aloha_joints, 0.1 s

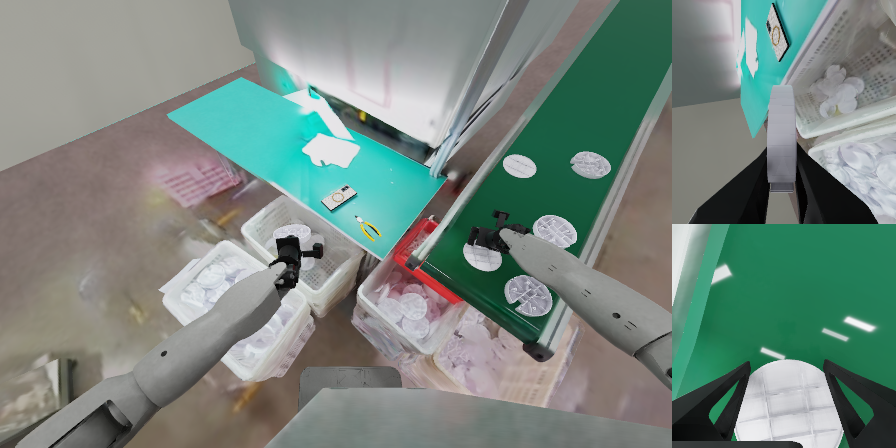R joints -15 -54 38 81 -91 -31 -39, 575 -482 31, 42 -18 -89, -35 -94 3, 89. L joints 4 44 -42 -106 -44 46 18, 541 216 109, 82 7 -56, -56 -4 -83, 22. Torso joints -135. Base. Camera 159 62 816, 53 1 -85, 0 -100 -1
[0.072, 0.766, -0.739, -1.854, -0.770, 0.806, 0.314, 0.24, -0.254, -0.948, 0.670, 1.415, -1.596, -0.536, -0.676, 0.99, -0.135, 0.000, 0.000, 0.000]

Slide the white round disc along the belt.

[0.072, 0.766, -0.739, -1.854, -0.770, 0.806, 0.314, 0.00, -0.217, -0.963, 0.662, 1.469, -1.617, -0.509, -0.715, 0.99, -0.135, 0.000, 0.000, 0.000]
